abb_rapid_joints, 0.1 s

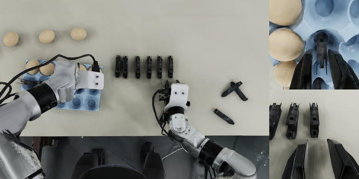R joints -34 -59 67 -13 72 -11 -47, 320 -170 13, 88 -2 -48, -2 -100 1, 27. L joints -106 51 -107 6 -37 44 -51, 304 131 39, 2 3 -100, -100 4 -2, 21. Camera 152 -2 864, 17 -6 -98, 0 -100 6
T_ROB_R: MoveAbsJ [-34.3,-59.5,66.9,-13.4,71.9,-10.8,-46.7], vmax, fine, tool0;
T_ROB_R: g_MoveTo 26.7;
T_ROB_L: MoveAbsJ [-105.8,50.8,-107.3,6.0,-36.8,44.0,-50.6], vmax, fine, tool0;
T_ROB_L: g_MoveTo 21.2;

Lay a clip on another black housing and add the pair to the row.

T_ROB_R: MoveAbsJ [-31.7,-60.8,66.7,-27.2,70.2,-11.1,-61.9], vmax, fine, tool0;
T_ROB_R: g_MoveTo 33.3;
T_ROB_L: MoveAbsJ [-105.0,50.4,-107.4,6.6,-36.6,43.4,-50.1], vmax, fine, tool0;
T_ROB_L: g_MoveTo 20.6;
